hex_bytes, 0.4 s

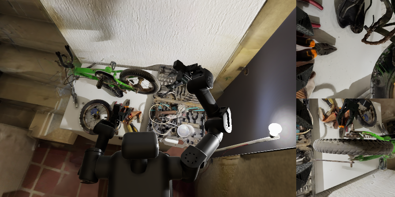R 114 953 531, -63 76 17, 26 -1 97, 70. L -203 1275 462, 24 64 73, 96 -5 -28, 58. Camera 1309, -1 92 39, 100 1 0

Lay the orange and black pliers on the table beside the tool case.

80080080080080080042C7B17F686C8017F67FCD3C
